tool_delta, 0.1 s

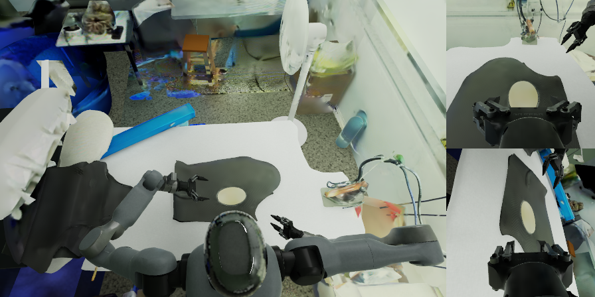R 229 1302 370, -62 51 60, -3 -78 63, 44. L -83 1284 524, 86 50 7, 9 0 -100, 101. Camera 1412, -1 86 51, 100 1 0

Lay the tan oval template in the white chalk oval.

done
